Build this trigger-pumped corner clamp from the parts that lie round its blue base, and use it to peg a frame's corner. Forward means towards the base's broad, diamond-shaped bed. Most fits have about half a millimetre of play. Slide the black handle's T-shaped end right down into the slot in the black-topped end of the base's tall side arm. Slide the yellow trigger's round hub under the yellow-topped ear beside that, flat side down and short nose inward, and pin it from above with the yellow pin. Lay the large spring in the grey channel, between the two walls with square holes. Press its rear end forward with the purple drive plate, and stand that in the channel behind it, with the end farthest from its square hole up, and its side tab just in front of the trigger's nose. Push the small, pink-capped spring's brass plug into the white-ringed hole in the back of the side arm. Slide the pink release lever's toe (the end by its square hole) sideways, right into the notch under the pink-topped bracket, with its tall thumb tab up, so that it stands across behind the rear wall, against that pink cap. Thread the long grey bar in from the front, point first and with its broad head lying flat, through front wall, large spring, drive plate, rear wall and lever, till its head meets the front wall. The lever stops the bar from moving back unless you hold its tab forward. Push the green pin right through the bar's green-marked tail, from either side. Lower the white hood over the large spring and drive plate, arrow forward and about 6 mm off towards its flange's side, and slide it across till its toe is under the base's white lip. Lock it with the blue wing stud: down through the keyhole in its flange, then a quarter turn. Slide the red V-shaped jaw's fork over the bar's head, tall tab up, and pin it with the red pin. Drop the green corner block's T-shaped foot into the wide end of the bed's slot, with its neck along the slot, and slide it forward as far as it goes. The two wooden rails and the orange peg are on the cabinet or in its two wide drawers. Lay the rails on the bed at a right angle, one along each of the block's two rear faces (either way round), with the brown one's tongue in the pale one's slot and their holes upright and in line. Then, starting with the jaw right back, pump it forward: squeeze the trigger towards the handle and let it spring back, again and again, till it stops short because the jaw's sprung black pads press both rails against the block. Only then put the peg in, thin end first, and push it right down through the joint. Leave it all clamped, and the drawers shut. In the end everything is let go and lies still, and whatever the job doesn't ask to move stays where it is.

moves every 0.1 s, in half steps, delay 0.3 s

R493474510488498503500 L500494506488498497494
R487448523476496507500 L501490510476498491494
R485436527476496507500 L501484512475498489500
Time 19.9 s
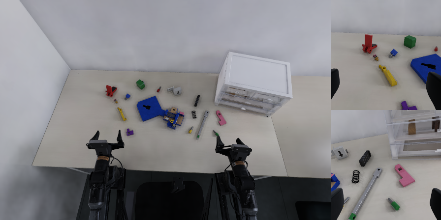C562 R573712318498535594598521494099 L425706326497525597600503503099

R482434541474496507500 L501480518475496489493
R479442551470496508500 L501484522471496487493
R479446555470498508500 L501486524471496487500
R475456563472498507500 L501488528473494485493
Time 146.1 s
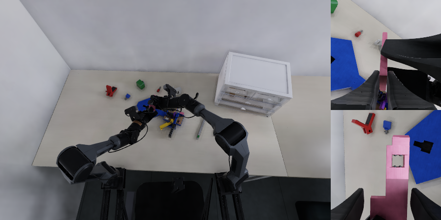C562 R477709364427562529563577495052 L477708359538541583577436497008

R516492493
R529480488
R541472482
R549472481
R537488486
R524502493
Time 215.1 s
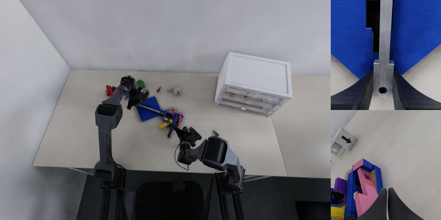C562 R524741343510550586566561456000 L449749387506600495462498408020

L498486508
L498490504
L500490502
L500494502
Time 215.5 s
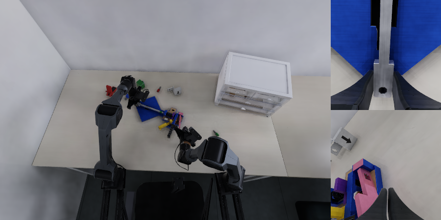C562 R524741343510550586566561456000 L449748388506600497462499408020

hold
hold
hold
hold
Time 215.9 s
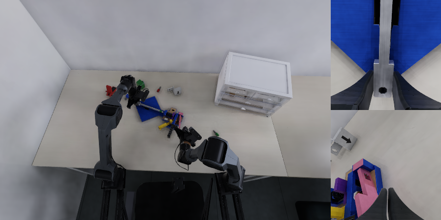C562 R524741343510550586566561456000 L449747389505600498462500408020

R486500505502502500500 L502500496
R472500507 L504500496
R470498508 L504500496
R468496510 L504502494498502500490
R471494512500502502500 L502502494
R472494509 L502502492
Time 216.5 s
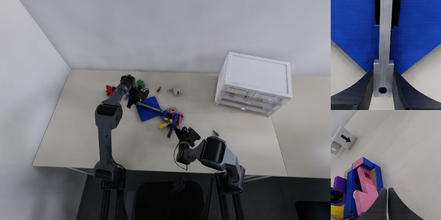C562 R523742343511550586566561456000 L450747389506600498462500408020

R474496509 L502502494
R476498509 L502502494
R476496509 L502504494
R477496511 L500504494
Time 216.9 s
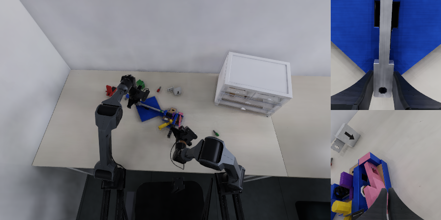C562 R519742344512550586566560455000 L450746388505600498462500408020

R475494511 L500504494
R477496511 L500504496
R480496509
R484496507
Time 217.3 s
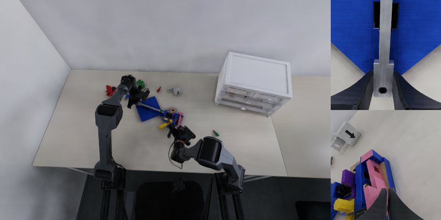C562 R517742345512550585566560455000 L450746388505600498461500408020

R486494505
R486494505
R488496505
R490496505
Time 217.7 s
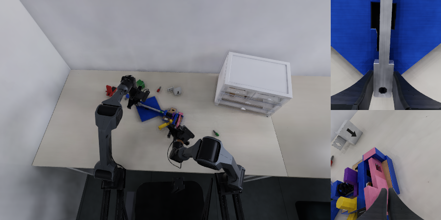C562 R516742346512550585566560455000 L450747387505600497461499408020

R494498502
hold
hold
hold
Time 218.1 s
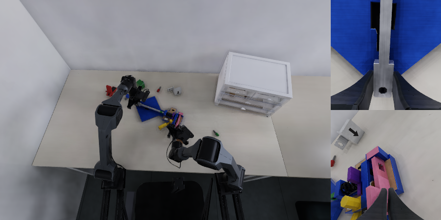C562 R515741346512550586566561455000 L450747387505600497461499408020

L504500502
L506500502
L510500501
L512498501502500502490
L514498499
L516500497
L516500497
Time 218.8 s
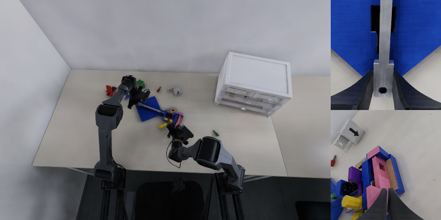C562 R515741346512550586566561455000 L451747387505600497461499408020

L514500495
L512500495
L514500493
L514500493
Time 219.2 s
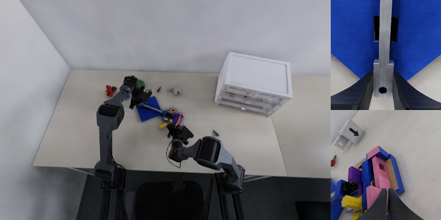C562 R515741346512550586565561455000 L454747387505600498460500408020

L512500493
L512500493
L514500493
L514500495
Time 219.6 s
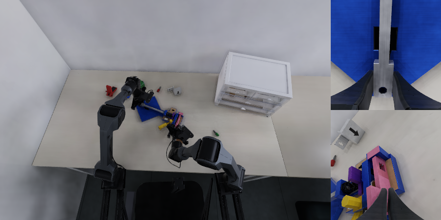C562 R515741346512550586566561455000 L456747386505600498460500408020

L514500495
L514500493
L512500493
L514500493
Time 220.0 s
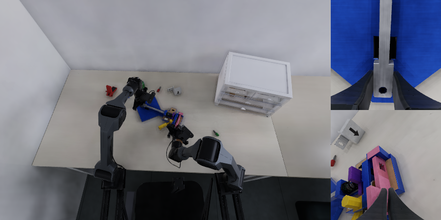C562 R515741346512550586566561455000 L458747385505600498460500408020

L514500495
L514500495
L514500495
L514500493
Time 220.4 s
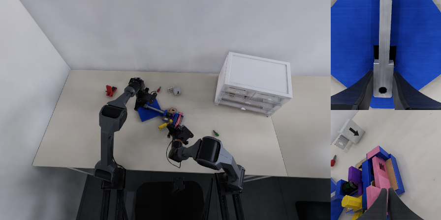C562 R515741346512550586566561455000 L460747384505600498460500408020

L512500495
L512500495
L514500495
L512500495
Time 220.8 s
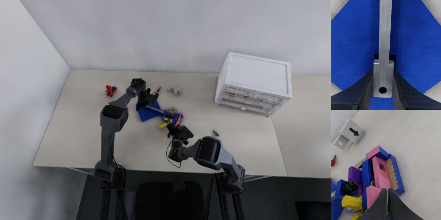C562 R515741346512550586566561455000 L463747383505600498460500408020

L512500493500498498490
L514500493
L514500493
L518502493
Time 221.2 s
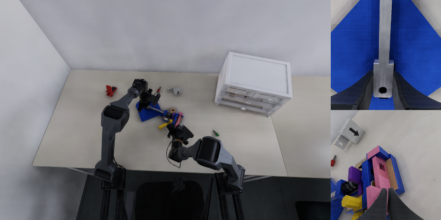C562 R515741346512550586566561455000 L466747382505600498460500408020

L520500491
L518500491
L518500491
L520500493
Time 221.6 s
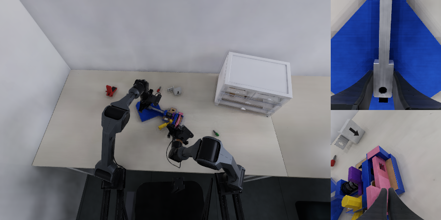C562 R515741346512550586566561455000 L467747381505600498460500408020

L518500493
L518500493
L518500493
L518500493
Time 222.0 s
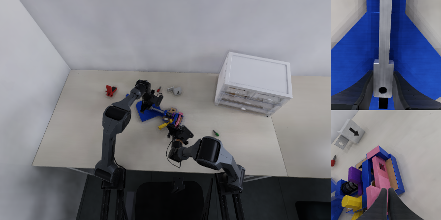C562 R515741346512550586566561455000 L470747380505600498460500408020

L518500493
L520500491
L518500493
L518500493
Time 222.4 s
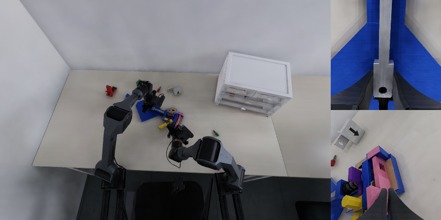C562 R515741346512550586566561455000 L472747379505600498460500408020

L518500493
L518500493
L518500493
L520500493
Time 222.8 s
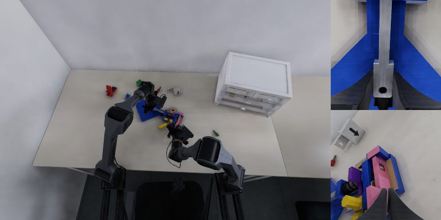C562 R515741346512550586566561455000 L475747378505600498460500408020

L518500493
L518500493
L520500493
L518500493
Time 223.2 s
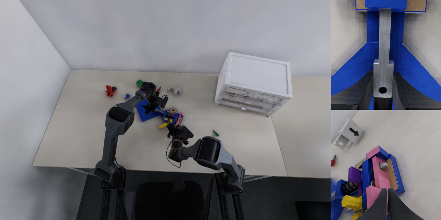C562 R515741346512550586566561455000 L477747377505600498461500408020

L518500493
L520500493
L518500495
L518500495
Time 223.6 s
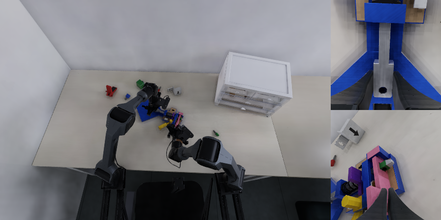C562 R515741346512550586566561455000 L480747375505600498461500408020

L520500493
L520500493
L522500493
L522500493
